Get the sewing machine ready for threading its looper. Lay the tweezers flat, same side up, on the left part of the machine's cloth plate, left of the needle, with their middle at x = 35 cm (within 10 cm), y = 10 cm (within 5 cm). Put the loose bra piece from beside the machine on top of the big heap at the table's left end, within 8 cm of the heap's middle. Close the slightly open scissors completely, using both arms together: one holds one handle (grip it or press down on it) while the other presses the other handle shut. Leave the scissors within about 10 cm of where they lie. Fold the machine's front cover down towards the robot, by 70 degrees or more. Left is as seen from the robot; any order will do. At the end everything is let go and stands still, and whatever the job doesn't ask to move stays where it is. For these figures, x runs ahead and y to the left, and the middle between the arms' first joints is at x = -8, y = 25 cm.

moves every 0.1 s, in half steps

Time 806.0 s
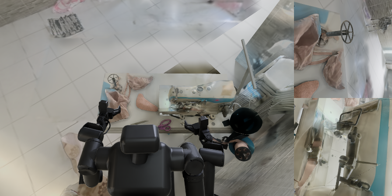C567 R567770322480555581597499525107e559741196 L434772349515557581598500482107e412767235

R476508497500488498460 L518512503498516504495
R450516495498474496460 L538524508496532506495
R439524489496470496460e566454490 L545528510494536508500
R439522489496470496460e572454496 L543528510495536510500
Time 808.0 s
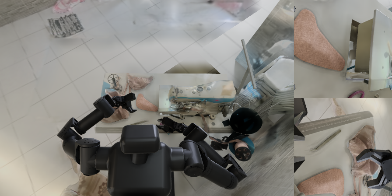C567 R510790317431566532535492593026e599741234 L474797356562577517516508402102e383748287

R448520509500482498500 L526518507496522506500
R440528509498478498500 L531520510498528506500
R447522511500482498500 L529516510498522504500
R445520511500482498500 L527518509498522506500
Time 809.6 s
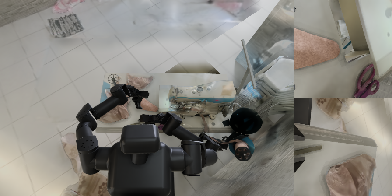C567 R478805321429570502496493600026e582759266 L491808360552583481464501407102e405745309

R488506503500496500500 L504504502500506502500
R490504501 L506504502
R490504503500496500500 L506502502500504502500
R490504501 L506502502498506502500
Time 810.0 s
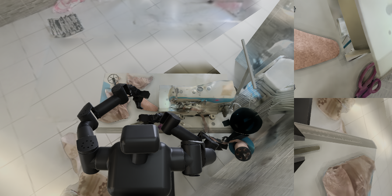C567 R476806322429570500493493600026e580760268 L492809360550584479460500408102e406745311

R492504502500498500500 L506502502
R494502500
hold
hold
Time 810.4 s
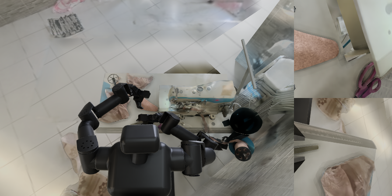C567 R475806322429570500493493600026e579760268 L492809360550584478460500409102e408745311

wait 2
R500504500 L502502500
R500508502500498498500 L504506498
R498510504 L506508498
R496508504 L504508498
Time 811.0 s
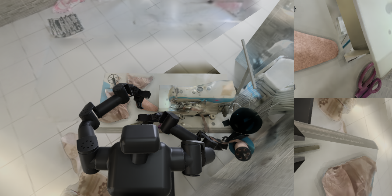C567 R475808322430571499492493599026e579760269 L493810360549584478459500409102e408745311

R498508502 L504508496
R498508502500498500500 L506510494
R498508504 L506512494
R498508504 L504510496
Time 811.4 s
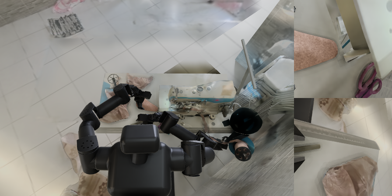C567 R475809323430571498491493599026e578761270 L494811359549584478459500409102e409745311

R498508502 L504510496
R498508502500498502500 L506510496500498500500
R498508504 L508512494
R500508504 L506510494
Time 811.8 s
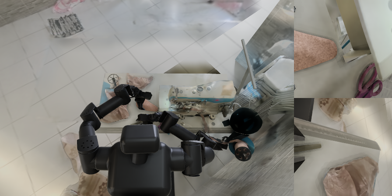C567 R474811323429571498490493599026e578761270 L495813359549584478460500408102e410746311

R498508504 L506510494
R498508504500498500500 L504510496
R498508504 L506510496
R498508504 L504510496
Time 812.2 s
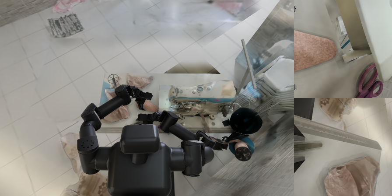C567 R474813324429570497489493599026e577761271 L496814359549584478460500408102e411747311

R498508502 L506510494500498500500
R500508502 L506512494
R500508502 L508510494
R498506502 L506508496
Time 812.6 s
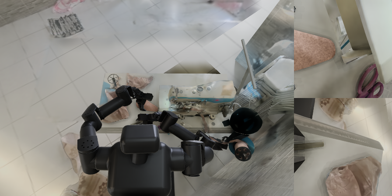C567 R474814324429571497489494599026e577761271 L497816358549584479461500408102e411747310

R498504500 L504510496
R500504500 L504512494
R500506500 L506512494
R500506500 L506508496
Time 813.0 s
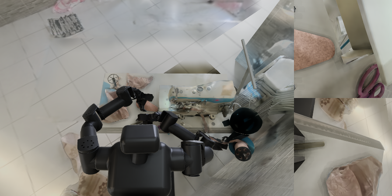C567 R474815325429571497489493599026e576761271 L498817357549584479461500408102e412748310

R500506500 L506508496500498498500
R500504500 L506510496
R500504498 L506512494
R498504498 L506508496
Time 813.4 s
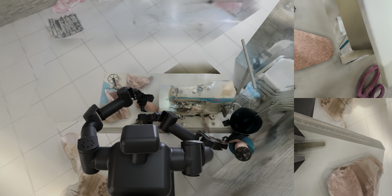C567 R474816325429570497489493599026e576762271 L499819357550584479461500408102e413748310

R498506498 L502506496
R500508498 L500504498
R502510498 L500504498
R500500500 L500500500
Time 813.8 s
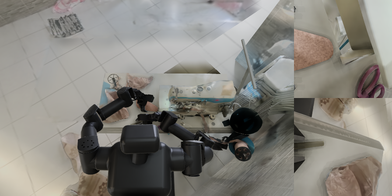C567 R473816325429570497489493599026e576762271 L499819357550584479461500408102e413749310

R500500500500500500500
hold
hold
hold
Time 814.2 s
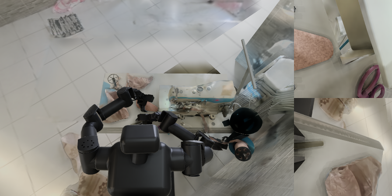C567 R473816325429570497489493599026e576762271 L499819357550584479461500408102e413749310

hold
R502502500500500500474 L500504498500500500460
R500502500500500500474 L500508498500500500460
R500502500500500500486 L502508498500500500466
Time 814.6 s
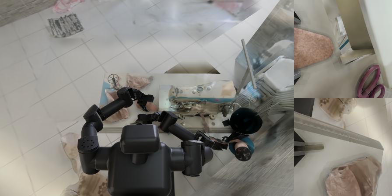C567 R473816325428570497488493599009e576762271 L499819357550584479461501408075e413749309

R500502500500500500492 L500506498500500500483
R500502500500500500492 L498506498500498502484
R500502500500500500492 L498506498500498502484
L498506498
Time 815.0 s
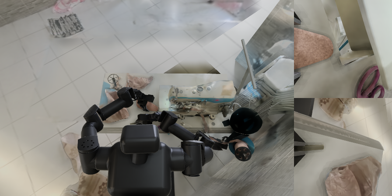C567 R473816325428570497488492599009e576762271 L499819357550584480462501408074e413749309

L498506498
L498506498
L498506498
L498506498
L498506498
L496506498
R508472500 L490482499
R516440499 L484460499
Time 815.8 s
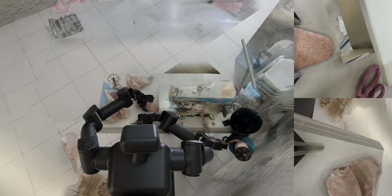C567 R475813324429570497489493599009e577761270 L498818356550584479462500408074e412748309

R522424505502514502492 L484444503
R529426508504526504492 L484436509
R528444504504532504492 L476440509502498498490
R528458506504534504492 L470444508502494498490
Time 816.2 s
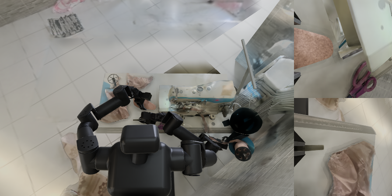C567 R481801327429570513509491599008e581760263 L493807356550584480463500407074e405746309

R526464503504534506492 L460456508500488500490
R526464505504536506492 L454466508500484500490
R526466503504536504492 L450480507500482498490
R526466505504536504492 L450488505502482498490
